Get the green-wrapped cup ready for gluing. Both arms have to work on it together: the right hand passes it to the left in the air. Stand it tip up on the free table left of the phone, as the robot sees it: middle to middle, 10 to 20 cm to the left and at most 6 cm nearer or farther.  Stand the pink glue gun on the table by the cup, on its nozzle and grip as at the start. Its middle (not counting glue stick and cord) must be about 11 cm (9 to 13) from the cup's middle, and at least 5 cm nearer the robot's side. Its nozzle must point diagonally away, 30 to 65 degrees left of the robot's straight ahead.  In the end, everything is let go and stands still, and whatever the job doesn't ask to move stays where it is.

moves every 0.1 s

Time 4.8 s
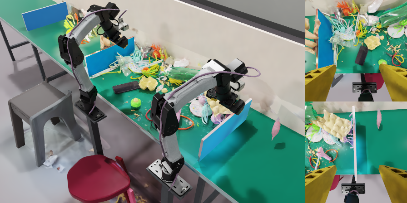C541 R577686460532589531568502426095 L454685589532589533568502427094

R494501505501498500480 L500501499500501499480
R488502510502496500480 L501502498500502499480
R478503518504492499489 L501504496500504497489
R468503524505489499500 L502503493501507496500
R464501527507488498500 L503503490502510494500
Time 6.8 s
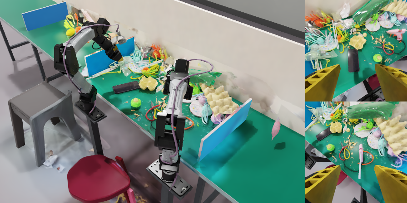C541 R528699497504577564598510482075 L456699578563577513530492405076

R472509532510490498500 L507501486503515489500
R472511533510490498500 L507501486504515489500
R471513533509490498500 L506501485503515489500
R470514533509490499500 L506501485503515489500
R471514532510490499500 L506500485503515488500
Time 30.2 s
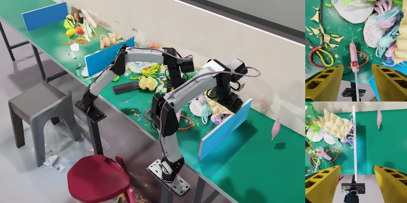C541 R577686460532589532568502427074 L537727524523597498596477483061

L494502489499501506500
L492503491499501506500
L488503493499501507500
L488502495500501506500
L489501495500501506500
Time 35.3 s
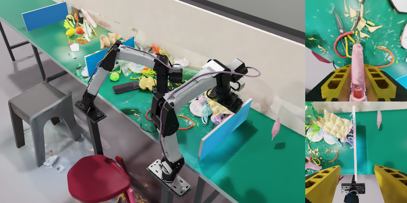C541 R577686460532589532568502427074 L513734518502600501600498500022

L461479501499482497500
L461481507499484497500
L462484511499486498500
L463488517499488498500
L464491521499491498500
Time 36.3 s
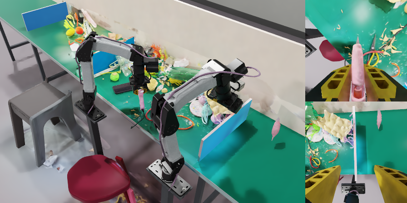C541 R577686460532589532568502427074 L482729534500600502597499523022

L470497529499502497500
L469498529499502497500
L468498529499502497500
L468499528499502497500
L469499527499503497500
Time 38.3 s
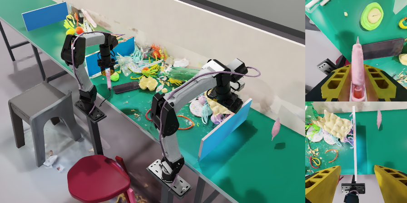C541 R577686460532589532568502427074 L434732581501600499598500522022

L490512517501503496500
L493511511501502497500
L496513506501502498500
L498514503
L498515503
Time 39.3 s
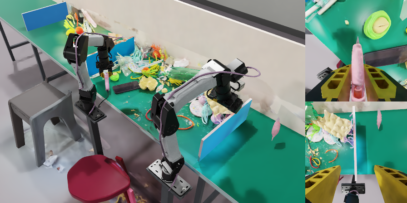C541 R577686460532589532568502427074 L430739586501600500598499519022

L500511500
L500509499
L500506500
L500504500
L500503499
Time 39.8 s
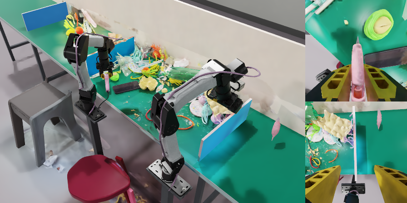C541 R577686460532589532568502427074 L430741586501600500598499518022

L500503499
L500503499
L500503499
hold
hold
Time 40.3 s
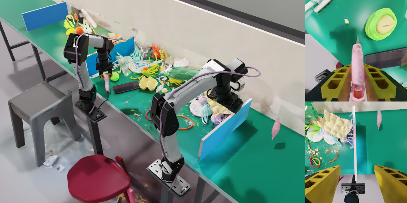C541 R577686460532589532568502427074 L430742585502600500598498519022

hold
hold
hold
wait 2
L499504499
L499509499
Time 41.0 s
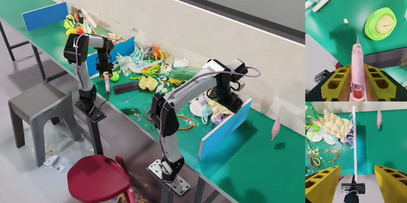C541 R577686460532589532568502427074 L430742585503600500598497520022

L500511499
L500510501
L501508503
L501507503
L501506502
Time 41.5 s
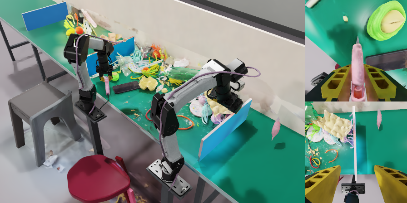C541 R577686460532589532568502427074 L430746585503600501598497520022

L501505501
L500504501
L500503500
L500503500499500500514
L500503500499500500505
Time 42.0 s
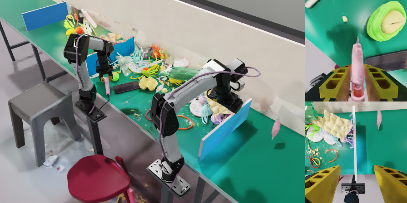C541 R577686460532589532568502427074 L430746585503600501598496520029

L500503500
L500503500
L500503500
hold
hold
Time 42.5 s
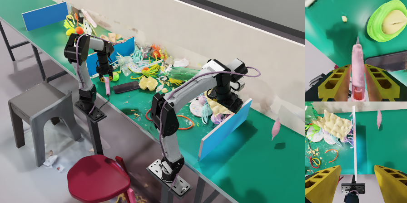C541 R577686460532589532568502427074 L430747585503600500598497520028

L500500500500500500515
L500500500500500500515
L500500499500500500508
hold
hold
hold
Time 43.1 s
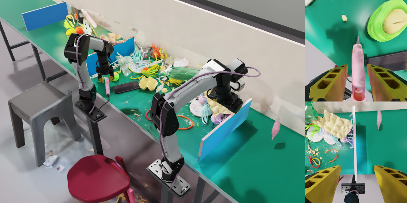C541 R577686460532589532568502427074 L430747585503600500598497520042

L500490500500500500533
L500482500500500500533
L500463501500500500518
L501446503
L500436501
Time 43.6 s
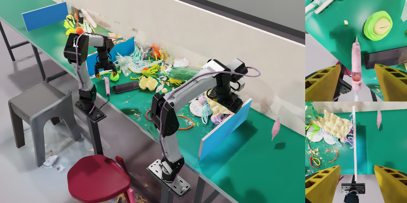C541 R577686460532589532568502427074 L431738587504600501598496520074

L498434496
L496447490
L496458488497500501500
L495475487497500501500
L496485489
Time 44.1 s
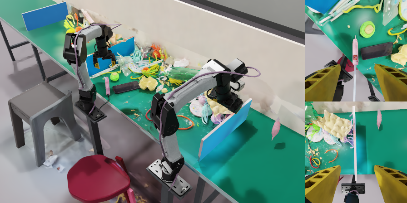C541 R577686460532589532568502427074 L431722587503600500598497520074

L497491493
L499491497
L499491499
L500491499
L500492500
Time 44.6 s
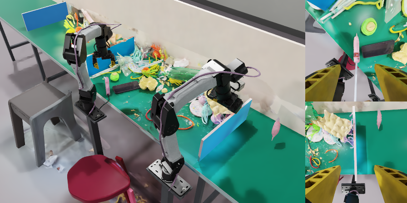C541 R577686460532589532568502427074 L430720585503600499598497520074

L500494500
L500497501
hold
hold
hold
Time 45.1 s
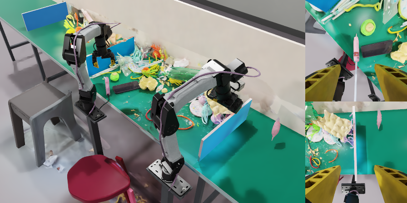C541 R577686460532589532568502427074 L430719585503600501598496520074

hold
hold
hold
hold
hold
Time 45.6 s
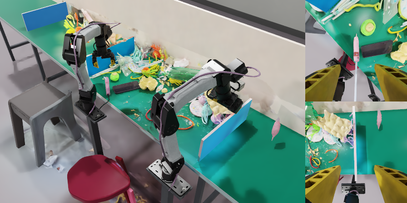C541 R577686460532589532568502427074 L430719585503600501598496520074

hold
hold
hold
hold
hold
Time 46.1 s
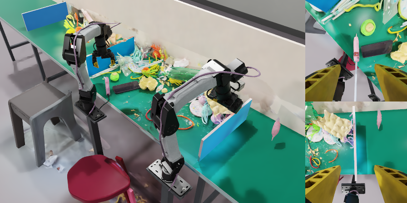C541 R577686460532589532568502427074 L430719585504600501598496520074

done
